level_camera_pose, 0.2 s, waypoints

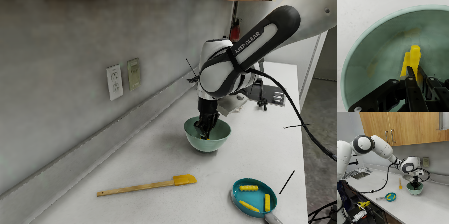R 143 441 633, 0 100 -1, -68 0 -73, 10. Camera 482, 1 47 88, 100 -1 0
R536610408500600499432500427010

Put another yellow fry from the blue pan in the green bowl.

R535610409500600500432500427000
